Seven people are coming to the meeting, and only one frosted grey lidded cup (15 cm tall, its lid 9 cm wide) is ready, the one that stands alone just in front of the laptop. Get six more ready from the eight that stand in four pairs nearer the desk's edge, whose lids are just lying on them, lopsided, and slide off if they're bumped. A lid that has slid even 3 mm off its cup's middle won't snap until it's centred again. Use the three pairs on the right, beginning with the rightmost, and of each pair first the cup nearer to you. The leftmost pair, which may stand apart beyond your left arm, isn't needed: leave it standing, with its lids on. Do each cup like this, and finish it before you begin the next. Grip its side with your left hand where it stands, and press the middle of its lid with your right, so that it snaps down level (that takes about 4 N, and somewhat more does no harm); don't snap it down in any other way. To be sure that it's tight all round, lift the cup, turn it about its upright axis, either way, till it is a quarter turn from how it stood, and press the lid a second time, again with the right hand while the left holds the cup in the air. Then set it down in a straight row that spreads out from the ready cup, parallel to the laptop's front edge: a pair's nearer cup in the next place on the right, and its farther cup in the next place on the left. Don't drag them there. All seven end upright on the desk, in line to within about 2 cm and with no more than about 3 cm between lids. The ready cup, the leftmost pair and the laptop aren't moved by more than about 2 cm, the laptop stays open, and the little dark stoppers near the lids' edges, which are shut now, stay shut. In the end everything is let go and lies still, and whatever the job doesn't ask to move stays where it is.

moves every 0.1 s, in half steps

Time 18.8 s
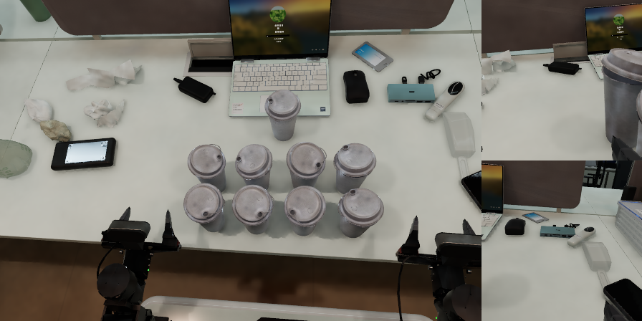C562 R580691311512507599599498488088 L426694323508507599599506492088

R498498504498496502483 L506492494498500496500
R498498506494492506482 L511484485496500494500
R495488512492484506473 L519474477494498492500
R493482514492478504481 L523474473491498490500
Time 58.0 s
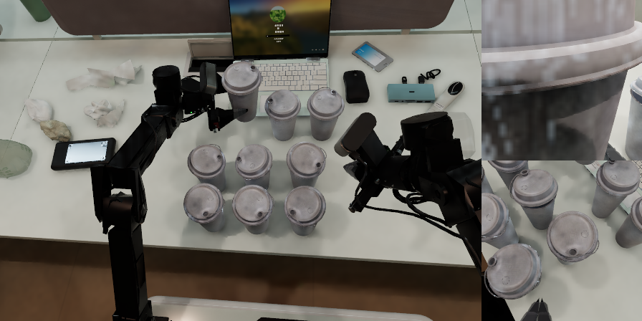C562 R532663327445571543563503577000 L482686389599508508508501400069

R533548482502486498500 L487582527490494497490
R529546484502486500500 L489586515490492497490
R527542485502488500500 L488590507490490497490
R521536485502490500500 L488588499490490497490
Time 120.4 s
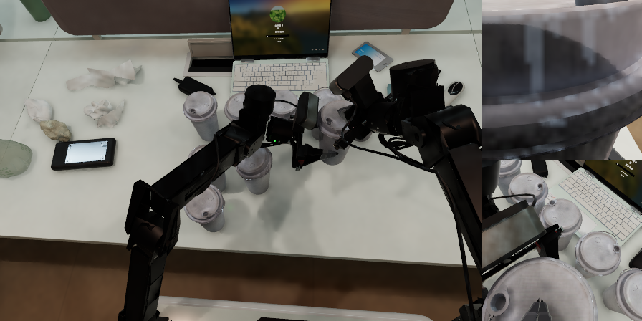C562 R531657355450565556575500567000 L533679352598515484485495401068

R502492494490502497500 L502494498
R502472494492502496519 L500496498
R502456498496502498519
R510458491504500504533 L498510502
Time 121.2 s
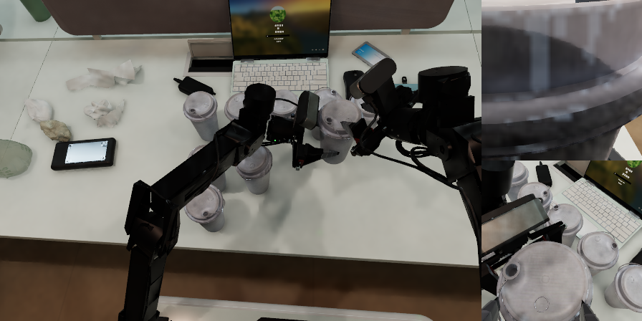C562 R536652348443557560574503567059 L533678352598514483483497401068

R523512481538494530521 L500504502
R519522483538494532523
R515528487540494532513
R508532494538494530507
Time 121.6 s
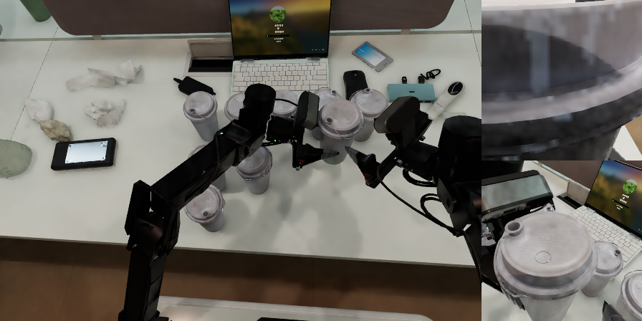C562 R540662344433533567572504570086 L533678352598514483484496401068

R504530500536496530500
R492524508531496524500
R487516515527498521500
R475502527519498513500
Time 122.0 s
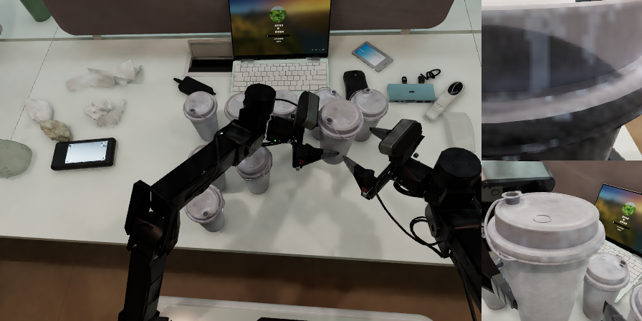C562 R539670345429514569570503572087 L533678352598514483484496401068

R470492532510500507500
R475486527506502502500
R481486525
R483490525
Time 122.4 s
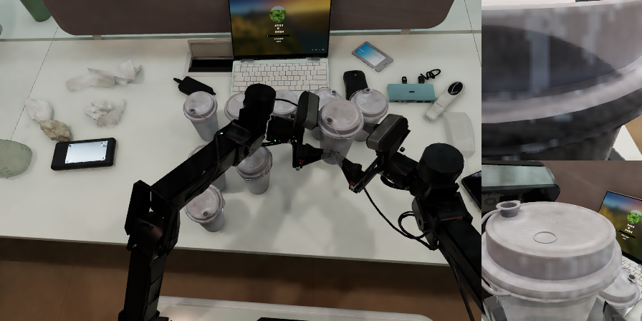C562 R534670349428512568569502572087 L533678352598514483484496401068

R485492523
R489490519
R491490517
R491490517
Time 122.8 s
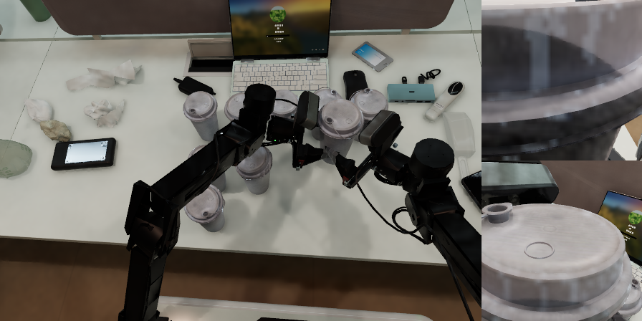C562 R532671352428512568569502572087 L533678352598514483484496401068

R491490517
R491488515
R495488512504502502494
R498488508504502502494
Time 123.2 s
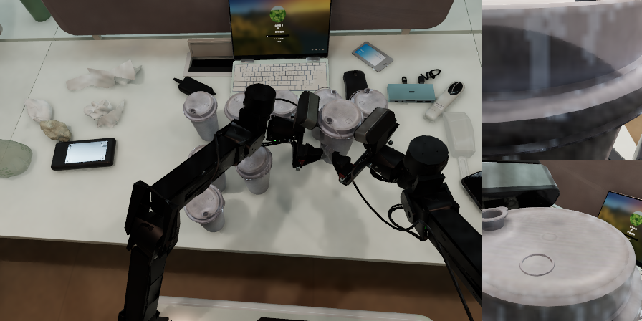C562 R530671353428512569569502572083 L533678352598514483484496401068

R500488506502502502489
R500488506502502502492
R498490504502500502477
R496490502502498502480
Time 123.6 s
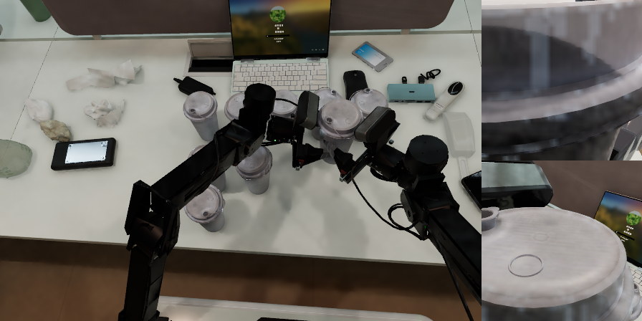C562 R531671354429512570570502571074 L533678352598514483483497401068

R498490502502500502482
R498490502502500502482
R498492502502500502483
R498492500
R498492500
R498494500
R500494500
R500494500
R500494500
R500494500
R500496500
R500496500
R500496500
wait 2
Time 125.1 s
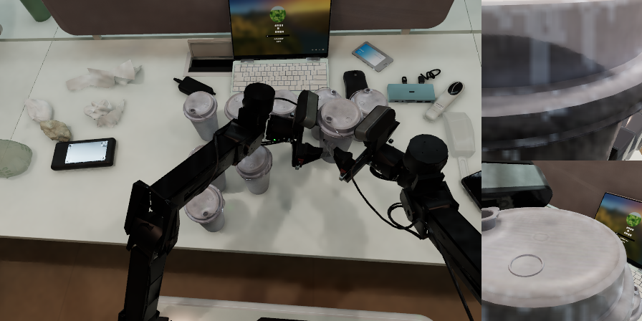C562 R531670354429511570570502571074 L533677352598514483484497401068

L500504498500500502514
L500502498500500502507
L500502498498500500518
R502518500496500496490 L496494500500502498512
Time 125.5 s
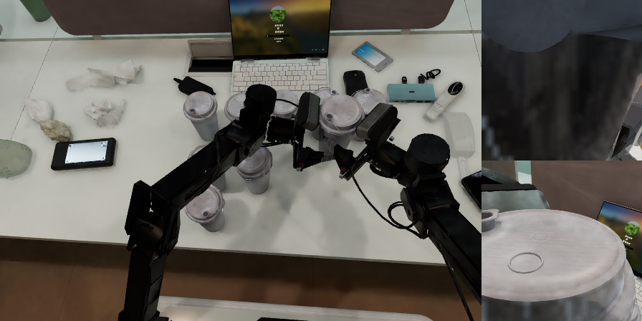C562 R530667354429508570570501572074 L533678352598515484484497401083

R502520500494500496490 L484492503500502498508
R502518500 L472490503
R518520505496504498490 L452488507
R537522510 L438480507
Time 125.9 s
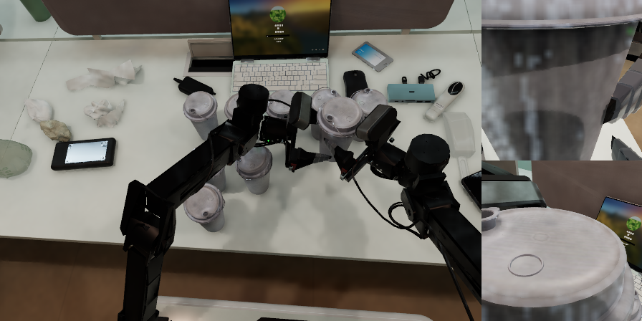C562 R532670355429510570570502571074 L528679353597515484484496401087

R557526517498508500490 L438478501502496498500
R565524519500510500490 L444482495502490498500
R569524520502510500490 L455484486504480498500
R571524520502510500490 L459482484504474498500
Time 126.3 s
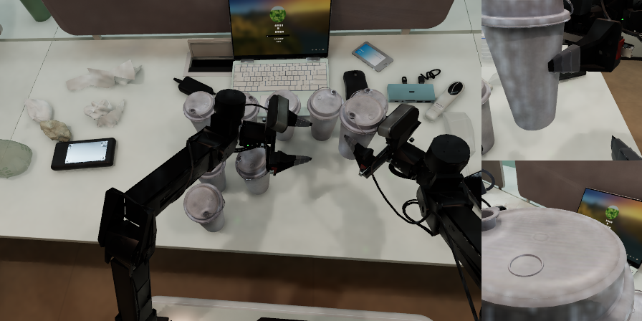C562 R544674358433510574574503567074 L518678351598516492493495400087

R571526522502512498490 L465482482506466498500
R569526522500514498490 L469486480504462498500
R569526522500514500490 L473490477504458498500
R569526522502516500490 L477492473504456496500
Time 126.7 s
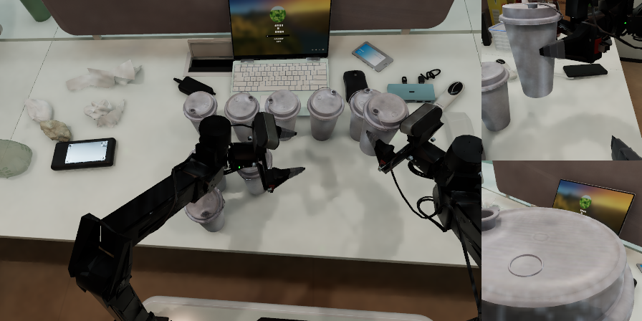C562 R557679362440511580580502560074 L512678345597517515516496401087

R569526524502516500490 L478494471504454496500
R568526528502516500490 L479494473504452496500
R568528532500516500490 L479498473504452498500
R566526535502516500490 L481500473504452498500
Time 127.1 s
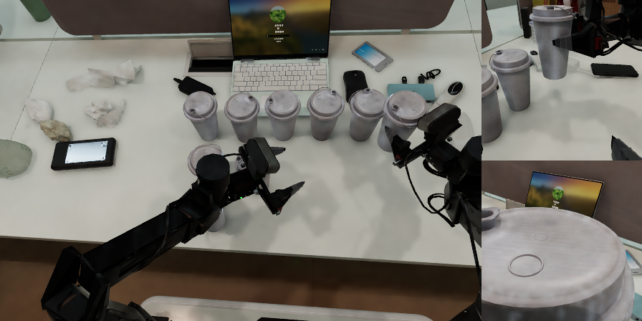C562 R569685368448511585585502552074 L508680338589518542543498410087

R562528541502518500490 L481506473504450496500
R558530545502518500490 L481508475504450496500
R553530551500516500490 L479510481504450496500
R549532555500516502490 L477512483504450494500
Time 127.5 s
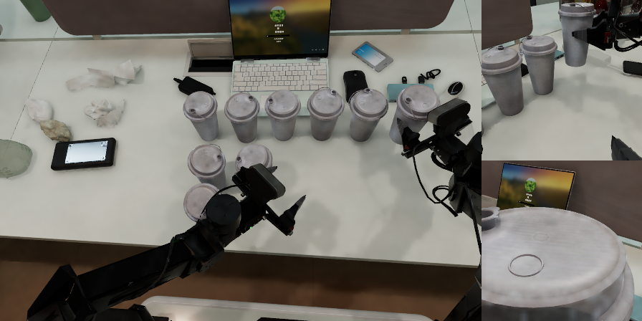C562 R579691376456511589590502544074 L506685331573519565566501425087

R539536558500514502490 L475516487504448494500
R533540558502514502490 L473518489504448494500
R523538553502512500490 L472524495504448494500
R513538547502510500490 L472530499502450494500
